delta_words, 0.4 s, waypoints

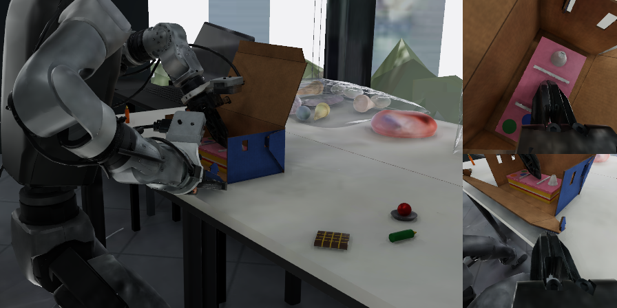R -48 293 900, 24 38 89, 96 0 -26, 0. L -12 281 1074, 49 83 -27, -48 0 -88, 0. Camera 326, 0 27 96, 100 0 0

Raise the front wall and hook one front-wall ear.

R right 23 up 28 away 19 tipaway 1 L left 11 down 14 tipaway 1 tipleft 3
